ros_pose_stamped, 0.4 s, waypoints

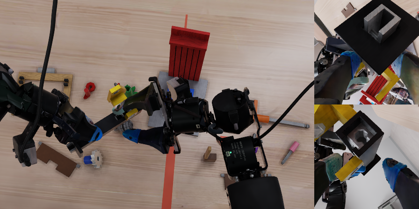R 259 90 189, -7 94 -32, -52 -31 -80, 48. L 237 139 189, -10 -68 -73, 55 58 -61, 33. Camera 45 9 909, 33 3 -94, 9 -100 0
right_pose: {position: {x: 0.2586, y: 0.0902, z: 0.1889}, orientation: {x: -0.787, y: 0.201, z: 0.186, w: 0.553}}
right_gripper: {position: 0.0477}
left_pose: {position: {x: 0.2374, y: 0.1395, z: 0.1886}, orientation: {x: 0.285, y: 0.885, z: -0.362, w: 0.062}}
left_gripper: {position: 0.0335}

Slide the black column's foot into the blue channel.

right_pose: {position: {x: 0.2574, y: 0.1070, z: 0.1814}, orientation: {x: -0.786, y: 0.203, z: 0.188, w: 0.553}}
right_gripper: {position: 0.0488}
left_pose: {position: {x: 0.2374, y: 0.1395, z: 0.1886}, orientation: {x: 0.286, y: 0.885, z: -0.361, w: 0.062}}
left_gripper: {position: 0.0000}
